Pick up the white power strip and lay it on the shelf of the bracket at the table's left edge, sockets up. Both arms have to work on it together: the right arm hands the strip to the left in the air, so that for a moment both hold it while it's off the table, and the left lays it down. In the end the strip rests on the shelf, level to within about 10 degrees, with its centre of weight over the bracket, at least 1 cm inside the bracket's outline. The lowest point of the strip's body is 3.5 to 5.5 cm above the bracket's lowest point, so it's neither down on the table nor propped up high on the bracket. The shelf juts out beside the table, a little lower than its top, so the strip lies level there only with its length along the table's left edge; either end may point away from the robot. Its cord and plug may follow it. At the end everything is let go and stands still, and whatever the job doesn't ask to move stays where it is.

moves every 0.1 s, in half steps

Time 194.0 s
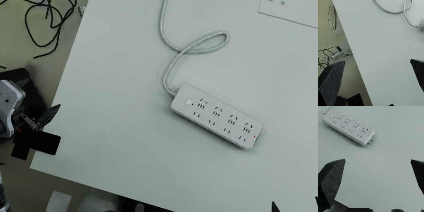C579 R568690241489558581599506509083e538675181 L444691296554557562577496437083e432678226

R494504508497494499500
R491506516497488497500
R480514535491476493500
R472520548488468489500e546486509
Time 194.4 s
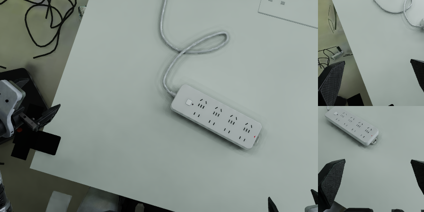C579 R566692245483561578598504518083e541675183 L444691296554557562577496437083e432678226

R465526557485460486500e555484517
R459528559486458490500
R458528561486458490500
R462530556483460489500
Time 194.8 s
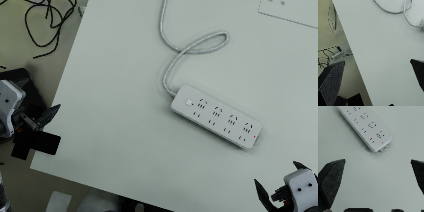C579 R560696256470568566590499543083e550673189 L444691296554557562577496437083e432678226

R464532553483460487500
R466532552483460487500
R466532552483458487500
R466532554483458487500
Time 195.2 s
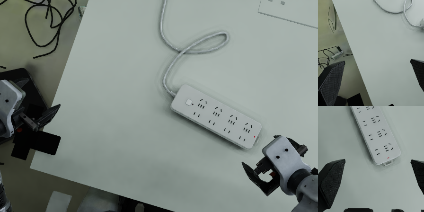C579 R553700267461576551577497564083e557671201 L444691296554557562577496437083e432678226

R466534552483460487500e529478581
R469532549483462487500e522476579
R480524528488474491500
R481526526492480494500
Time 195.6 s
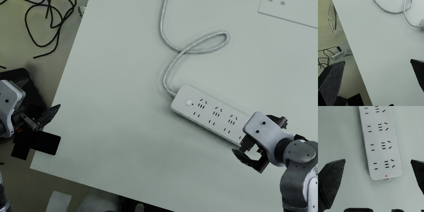C579 R548706274457583536562499578083e561668214 L444691296554557562577496437083e432678226

R486524526494482494500
R489518534495484493500
R492518524496486495500
R493514522497488497500
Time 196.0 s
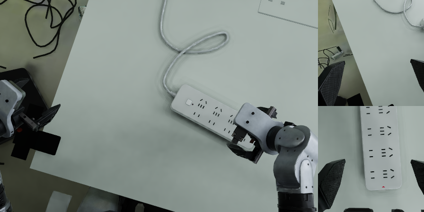C579 R545710278456585528555500584083e559668220 L444691296554557562577496437083e432678226

R495504517499492496500
R497502516501494497500
R497500516501494497500e505488515
R496500518503494497500e504486518
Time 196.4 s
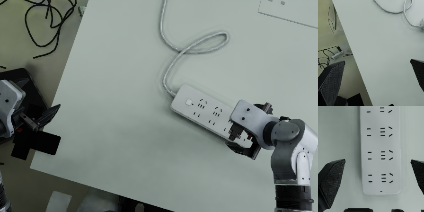C579 R545712279457587525551501586083e559667223 L444691296554557562577496437083e432678226

R495498517
R495498517502496499500
R496496518
R495496517
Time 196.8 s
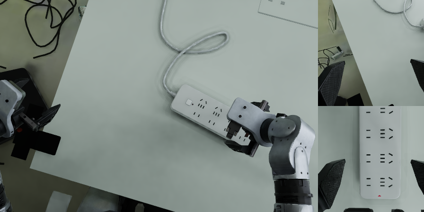C579 R544714280456587523550502587083e559666225 L444691296554557562577496437083e432678226

R498492513
R501488515
R499488515
R501488515
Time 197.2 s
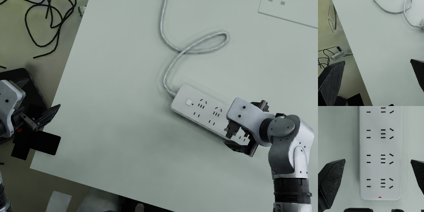C579 R544714281456587523549502587083e558666226 L444691296554557562577496437083e432678226

R500488513
R501490508
R500494506
R500494506
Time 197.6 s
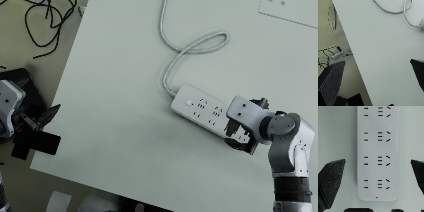C579 R544713282456587524549500587083e558666226 L444691296554557562577496437083e432678226

R501496504
hold
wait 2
R502514499
R502526499
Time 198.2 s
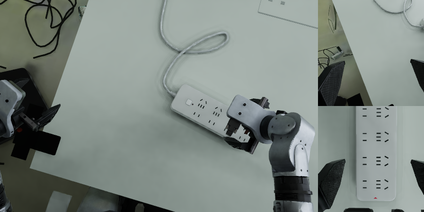C579 R544714282456586525549500587083e558666226 L444691296554557562577496437083e432678226

R501540497500498500500
R501544496
R501542496
R501534497
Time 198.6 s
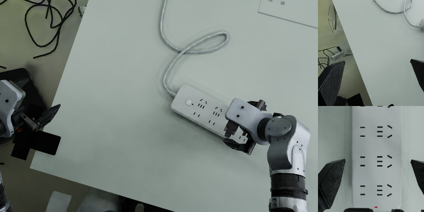C579 R544720282456586525549500587083e556667227 L444691296554557562577496437083e432678226

R501526497
R501518497
R499516496
R497514497
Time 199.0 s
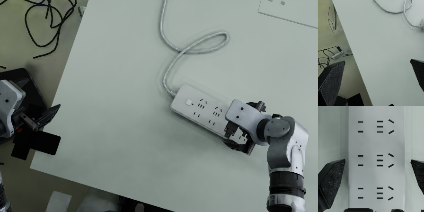C579 R545723282456586525549500587083e555668229 L444691296554557562577496437083e432678226

R497516497
R499514498
R499516496
R499516496
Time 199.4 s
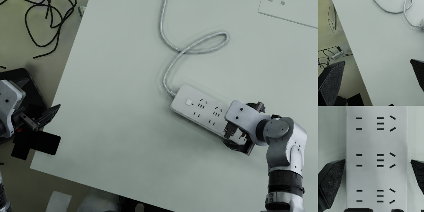C579 R545725282456586525549500587083e554668229 L444691296554557562577496437083e432678226

R497512497
R497506497
R497504497
R497504497
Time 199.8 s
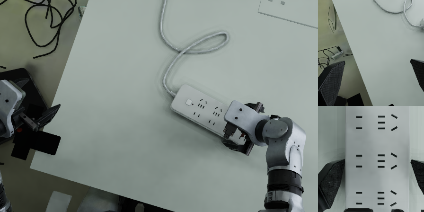C579 R545726282456586525549500587083e554668230 L444691296554557562577496437083e432678226

R499504496
hold
hold
hold
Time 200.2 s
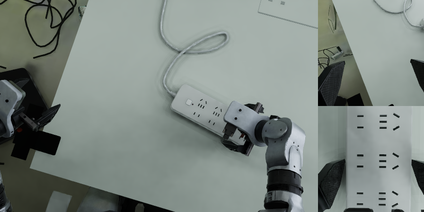C579 R544726282456587525549500587083e554668230 L444691296554557562577496437083e432678226

R500500500498498501460
R500500500498498501460
R500500500500500500460
R500500500500500500460
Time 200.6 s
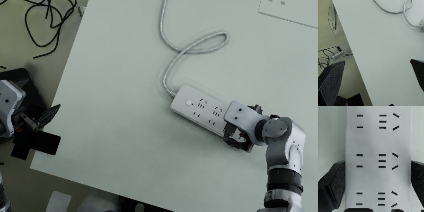C579 R544726282456587524548500588069e554668230 L444691296554557562577496437083e432678226

R500500500500500500460
hold
hold
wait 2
R500488500
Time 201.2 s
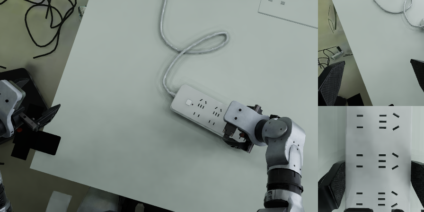C579 R544726282456587524548500588069e554668230 L444691296554557562577496437083e432678226

R500476500
R495454504504502499490
R489432512509502497490
R474432528523506492490
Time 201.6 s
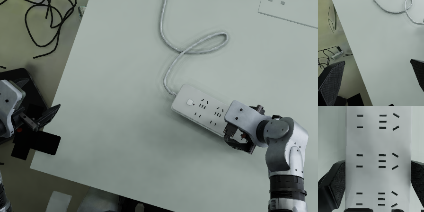C579 R544720281459588525549498587069e556668226 L444691296554557562577496437083e432678226

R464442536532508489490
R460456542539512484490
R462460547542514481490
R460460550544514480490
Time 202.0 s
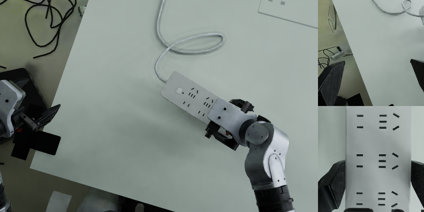C579 R537715287469584544554478581069e555672222 L444691296554557562577496437083e432678226

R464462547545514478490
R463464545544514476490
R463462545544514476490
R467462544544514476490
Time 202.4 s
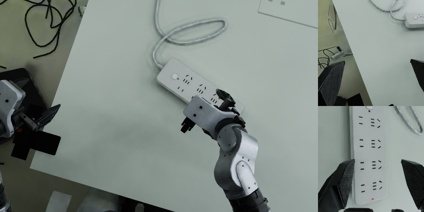C579 R530709294484574566556452567048e548676222 L444691296554557562577496437083e432678226

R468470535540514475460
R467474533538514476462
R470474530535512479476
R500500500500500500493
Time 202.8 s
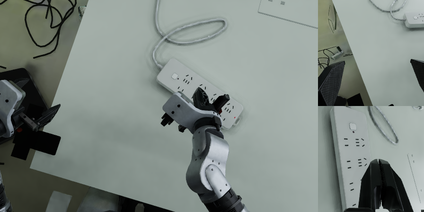C579 R524706300497561579554434553000e542679222 L444691296554557562577496437083e432678226

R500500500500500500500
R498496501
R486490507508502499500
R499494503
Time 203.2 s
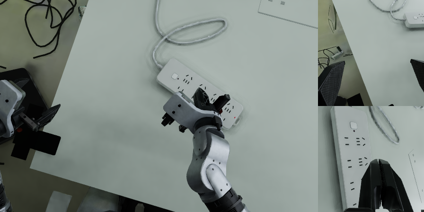C579 R525706300497561579554435553000e542679222 L444691296554557562577496437083e432678226

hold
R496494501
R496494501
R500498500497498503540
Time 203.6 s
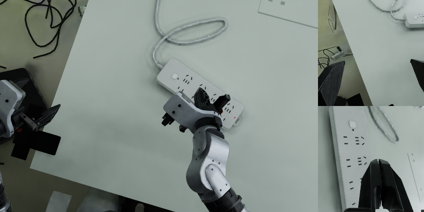C579 R525706300498561579554434552005e542679223 L444691296554557562577496437083e432678226

R503502497490496508540
R509508495478494516540
R514512493471494521540
R518516491466494525538
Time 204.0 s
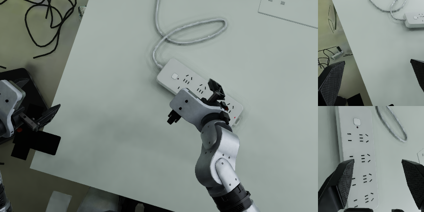C579 R526707299490570571557446562067e544677225 L444691296554557562577496437083e432678226

R518518490464494525523
R520518491464494525508
R518518490464494525500
R519516489464494525500
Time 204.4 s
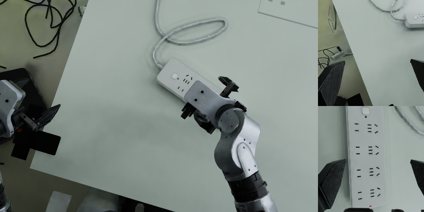C579 R530710297477581554560468574082e548673229 L444691296554557562577496437083e432678226

R519516489464494525500
R520516491464496525500
R519516489464496525500
R516528492475498519500
